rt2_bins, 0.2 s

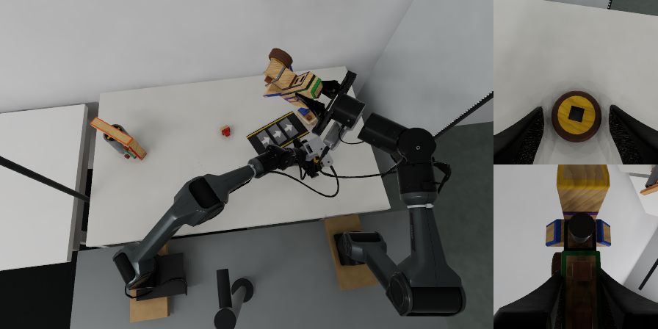R 311 -158 412, 65 75 -6, -72 59 -37, 31. L 302 -260 28, 20 -68 -70, -96 -28 0, 69. Camera -46 -5 908, 37 -2 -93, -9 -100 -2

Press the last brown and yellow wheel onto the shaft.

0 128 128 128 128 128 128 255 128 127 127 128 128 128 67
